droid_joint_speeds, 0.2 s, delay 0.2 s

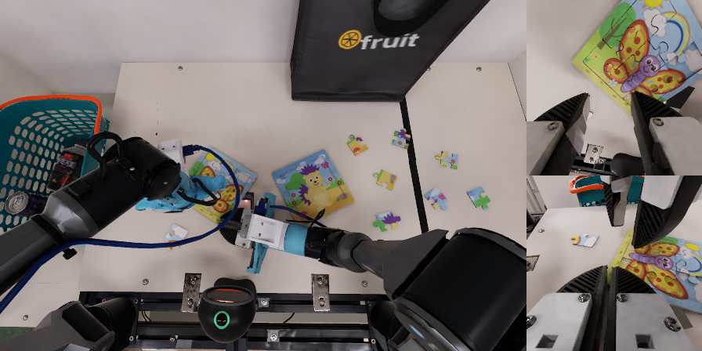R joints 41 113 -24 -37 -62 4, 194 63 21, 20 90 -38, 98 -21 1, 4. L joints -36 94 -60 1 61 -50, 235 129 47, 0 2 -100, 27 -96 -2, 52. Camera 143 -26 585, 28 1 -96, 1 -100 -1

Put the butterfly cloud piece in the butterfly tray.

[0.00, 0.00, 0.00, -0.01, 0.01, 0.01, 0.96, 0.03, -0.44, 0.57, -0.05, -0.15, 1.14, 0.44]
